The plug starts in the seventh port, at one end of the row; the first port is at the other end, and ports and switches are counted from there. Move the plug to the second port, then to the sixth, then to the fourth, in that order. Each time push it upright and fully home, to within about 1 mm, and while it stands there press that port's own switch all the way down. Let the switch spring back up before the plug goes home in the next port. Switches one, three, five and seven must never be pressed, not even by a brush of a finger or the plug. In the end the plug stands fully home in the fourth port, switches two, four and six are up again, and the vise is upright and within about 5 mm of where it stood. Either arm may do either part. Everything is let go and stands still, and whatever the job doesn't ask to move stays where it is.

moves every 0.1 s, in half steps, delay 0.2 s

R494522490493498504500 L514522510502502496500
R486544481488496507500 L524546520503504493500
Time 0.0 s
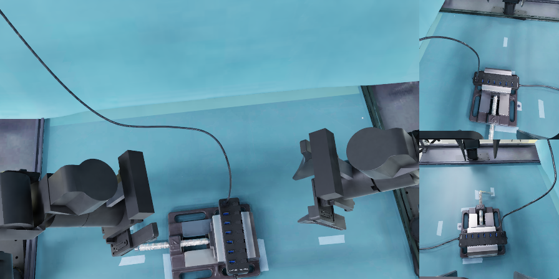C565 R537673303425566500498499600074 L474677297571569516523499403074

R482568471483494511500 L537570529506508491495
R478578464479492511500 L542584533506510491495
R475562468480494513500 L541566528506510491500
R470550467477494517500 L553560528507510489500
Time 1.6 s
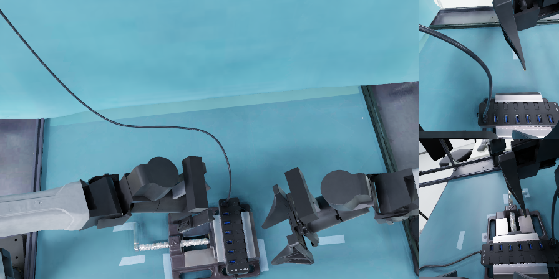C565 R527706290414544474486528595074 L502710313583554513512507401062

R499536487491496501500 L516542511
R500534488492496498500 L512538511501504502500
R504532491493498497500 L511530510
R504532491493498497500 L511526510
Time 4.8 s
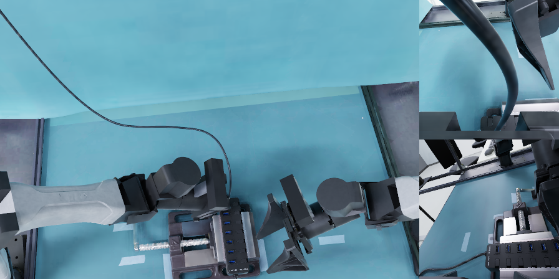C565 R525712287413538469482534592074 L510722317584553511509507401022

L499506498
L499504498
L498504497
hold
L498502497
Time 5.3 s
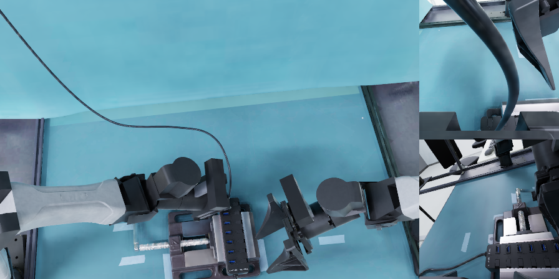C565 R525712287413539469482534592074 L510723317584553511509507401022

hold
L497502499499500503478
L497502499499500503478
L497502499499500503491
L498502501499498503494
L498502501499498503494
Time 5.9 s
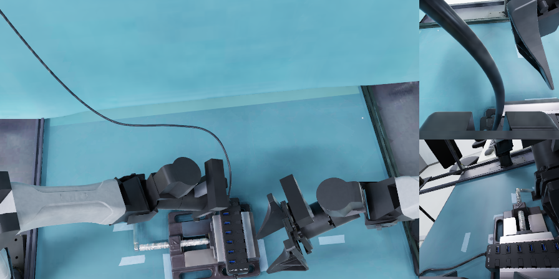C565 R525712287413539469482534592074 L510723317584553511508507401006

L498502501499500503494
hold
hold
hold
hold
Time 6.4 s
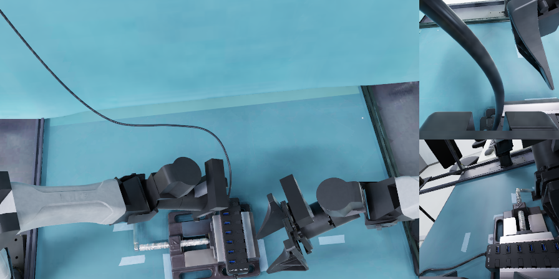C565 R525712287413539469482534592074 L510723317584554510508507401006

hold
hold
L508480502503500493494
L519458504505502485494
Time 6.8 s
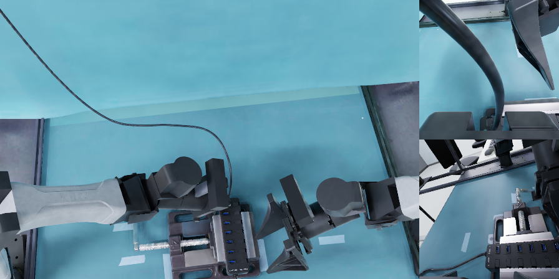C565 R525712287413539469482534592074 L510723317584554510508507401006

L528438506506502480494
L536418508509502473494
L538408507510502470494
L540400511513502468494
L541396512512502466494
L541392512514502465494
L537404510511500469494
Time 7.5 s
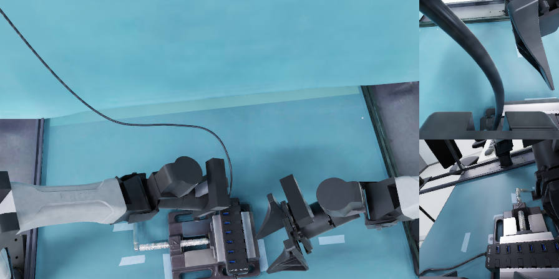C565 R525712287413539469482534592074 L510723317583554510508507401006

L532416510509500473494
L527428509508500479494
L520442506506500482494
L518450506507500484494
L515456505506500487494
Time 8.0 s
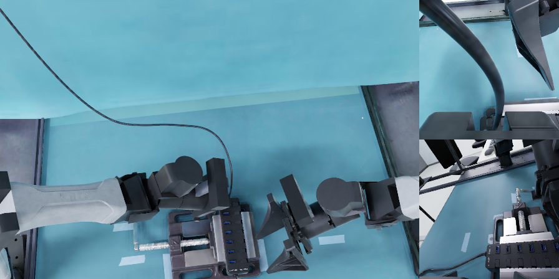C565 R525712287413539469482534592074 L510723317583555510508507401006

L515456505506500487494
L515456505506500487494
L515456505505500485494
L515456505505500485494
L515456505505500485494
L515456505505500485494
L515456505503500486494
L515456505504500488494
L515458505504500488494
L515458505504500488494
L513460506504500488494
L515460505504500488494
L514462503504500488494
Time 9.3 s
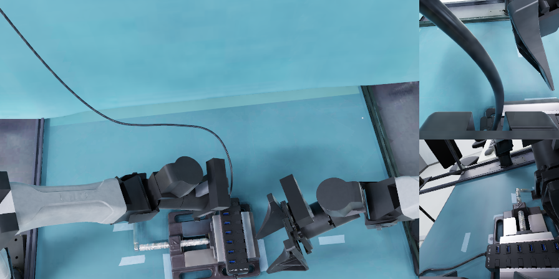C565 R525712287413539469482534592074 L510722317583555511508507401006

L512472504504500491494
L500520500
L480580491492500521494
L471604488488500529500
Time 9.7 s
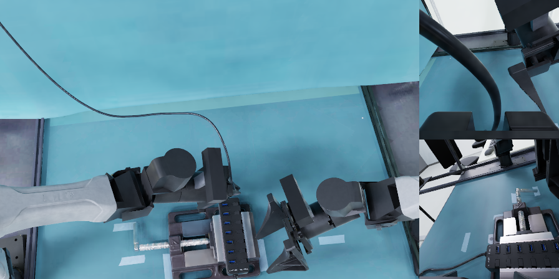C565 R525712287413539469482534592074 L516704319592537514510513401003

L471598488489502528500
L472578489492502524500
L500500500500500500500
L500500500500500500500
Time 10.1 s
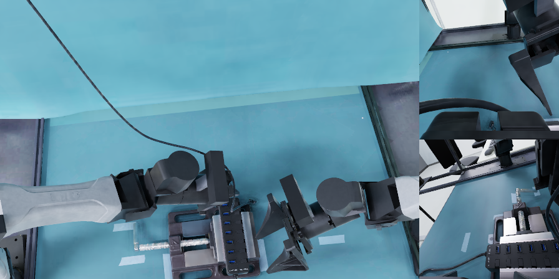C565 R525712287413539469482534592074 L513716318587548513509509401000

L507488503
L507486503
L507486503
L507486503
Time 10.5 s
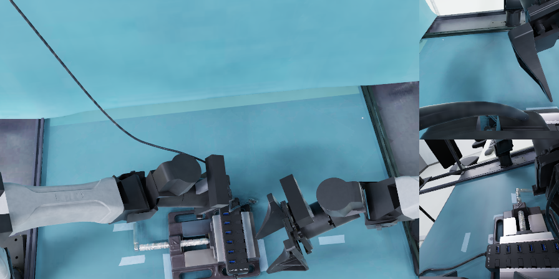C565 R525712287413539469482534592074 L512717318586550512509509401000

L489480516496498512526
L473474529489498528526
L452472540483498541528
L434478553480498548507
L424506541480500548500
L424532522480502548500
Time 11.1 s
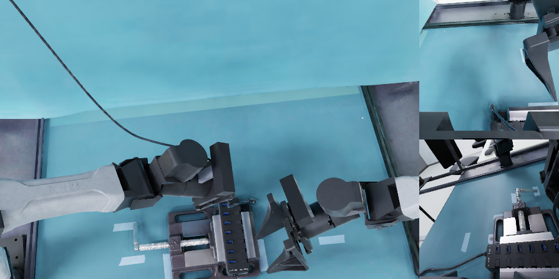C565 R525712287413539469482534592074 L509711324578561512511505401032

L442536498485506536500
L468520490489506521500
L487500491495506508500
L503486501
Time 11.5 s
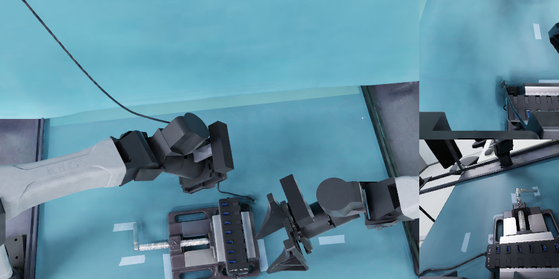C565 R525712287413539469482534592074 L499717327563577506511499401032

L509480504501504494500
L513478506502502492500
L511480507503502493500
L509486506501500494500
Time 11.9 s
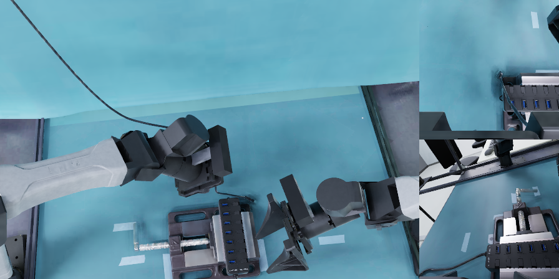C565 R525712287413539469482534592074 L498717326562578505510498400032

L506490506
L503494505
L502496503
L502496503
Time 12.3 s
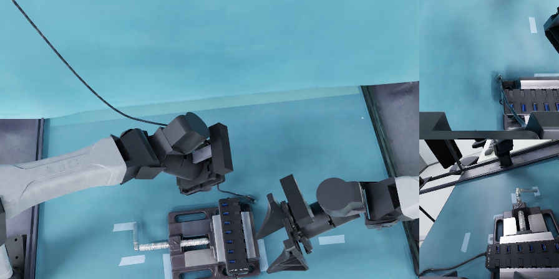C565 R525712287413539469482534592074 L499716326564577505509498400032

L503496501
L503496501
L503496501
L503496501
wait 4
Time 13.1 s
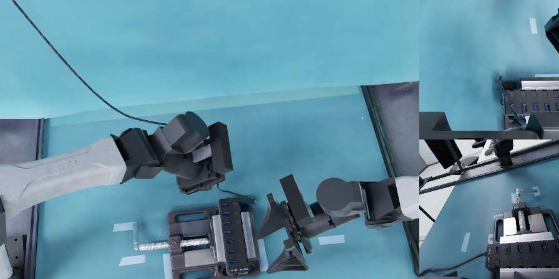C565 R525712287413539469482534592074 L499715327564577505509498400032

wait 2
L514500508500510496500
L530502514499522494500
L544508522496532490500
L546524521495540492500
L539540509492546495500
L535546499491552496500
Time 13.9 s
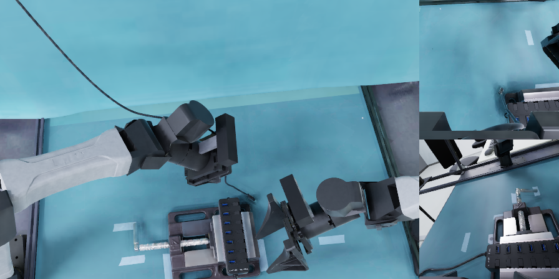C565 R525712287413539469482534592074 L507712332570571499499499400032

L534546490490556495500
L531544485490558495500
L522548479490556495500
L517550475488556496500
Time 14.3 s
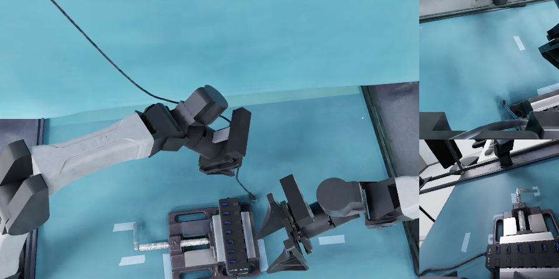C565 R525712287413539469482534592074 L515716335572566481476499403032

L509554469488554496500
L505554466486550497500
L492548465488538500500
L488544465488532503500
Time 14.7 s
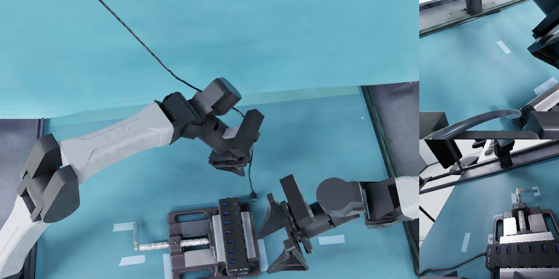C565 R525712287413539469482534592074 L521719334570561462453500412032

L486542466488528503500
L492544472489526502500
L489550471488524503500
L486554471487524506500
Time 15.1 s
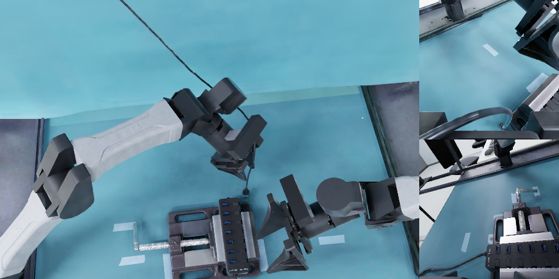C565 R525712287413539469482534592074 L523720332567558453441502419032

L484548475488518507500
L483538477490516506500
L483532477490512506500
L486530481492510505500
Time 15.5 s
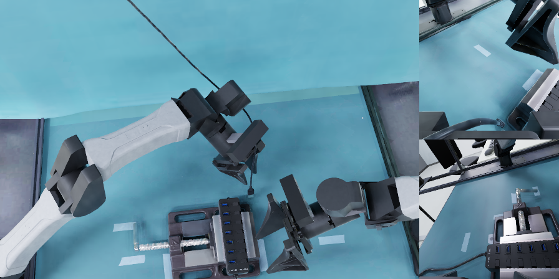C565 R525712287413539469482534592074 L523724331563557446435501424032

L487534482491506508500
L485536483491504508500
L486536485491504508500
L487536487491504508500
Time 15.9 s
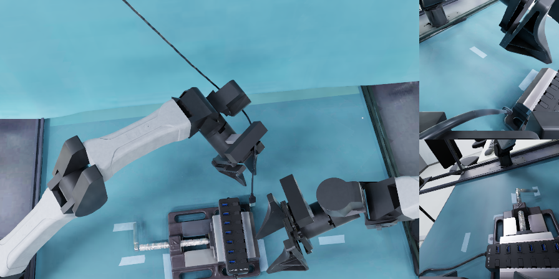C565 R525712287413539469482534592074 L523723330562556445433501426032

L487536487491504508500
L487534487492502510500
L489526490494502509500
L491514494496500505500
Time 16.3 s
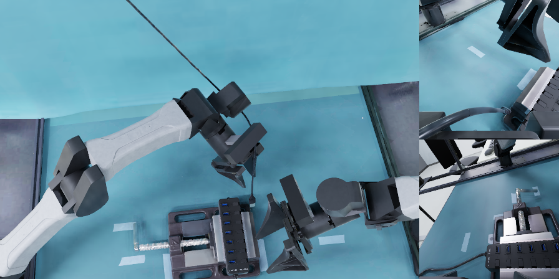C565 R525712287413539469482534592074 L522726329560556443432499427032

L495506496
hold
L505490504
L507488503
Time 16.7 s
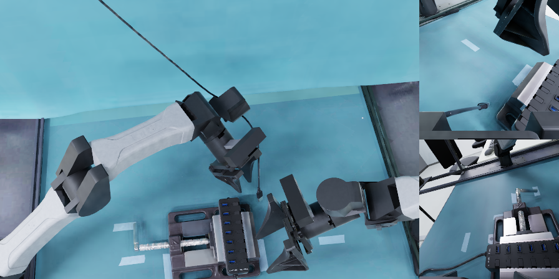C565 R525712287413539469482534592074 L520729328558556441432494427032

L507488503
L505488504
L505488504
L504490502
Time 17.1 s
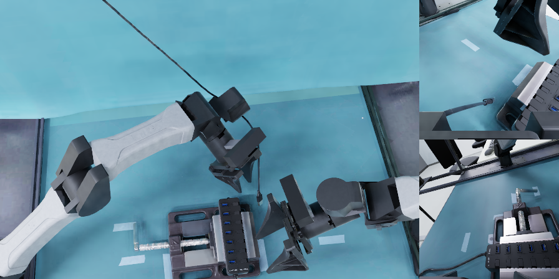C565 R525712287413539469482534592074 L521729328558556441432495427032

L503490501
L501490502
L500490500
L500492500
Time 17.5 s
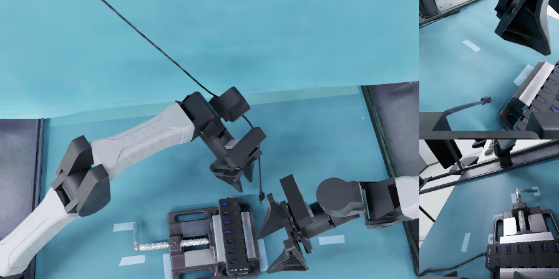C565 R525712287413539469482534592074 L521729328559556441432496427032

L500492500
R520504521498498504486 L500492500
R541506543496494505486 L500492500
R559510557494490509495 L500492500
R564514557493484511487 L500492500
R561516549494476513479 L500496500
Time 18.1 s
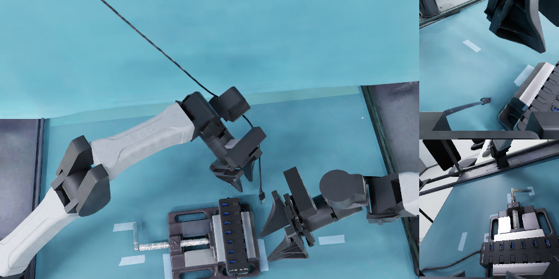C565 R529713294412537471484535592062 L521728328559556442432496427032

R559516546493472516492
R543508520495474515509
R533510519493470516488
R527518528494468518490
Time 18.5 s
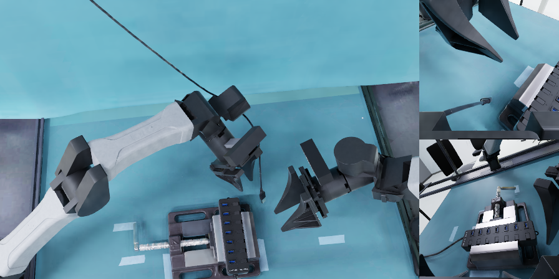C565 R537715307411531468481538590041 L521728328559556442432496427032

R528526544493472516500
R518524548493472519500
R503512536496470524500
R492506536499470524500
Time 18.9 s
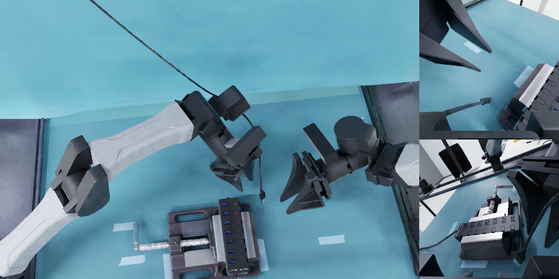C565 R541720315413526459472543586031 L521728328559556442432496427032

R492494521502476522500
R491492515504480521500
R491496513502484518500
R491504515500486514500
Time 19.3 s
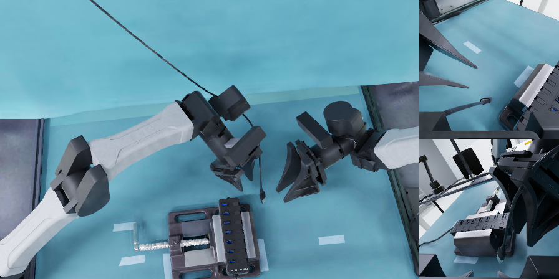C565 R539722320415518450461543582031 L521728328559556442432496427032

R492506517500490512500
R492502514500490512500
R495498510501492509500
R495500510501492509500
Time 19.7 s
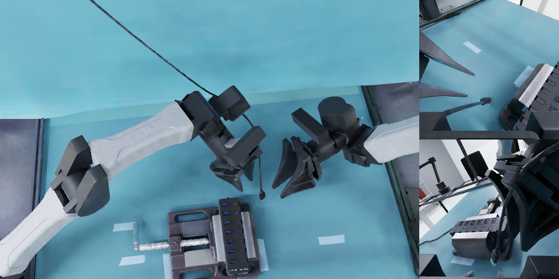C565 R537724323416514447457542580031 L521728328559556442432496427032

R494502509500492507500
R493506511500492507500
R497506507499494506500
R502502503500496504500
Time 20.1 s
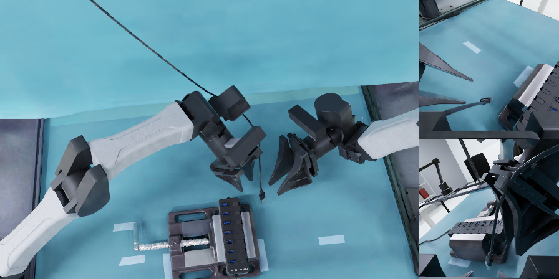C565 R535724325417512445454541578031 L521728328559556442432496427032

hold
hold
hold
hold
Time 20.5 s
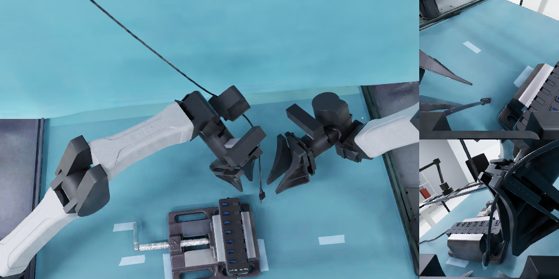C565 R535725326418512445453541578031 L521728328559556442432496427032

hold
hold
hold
hold
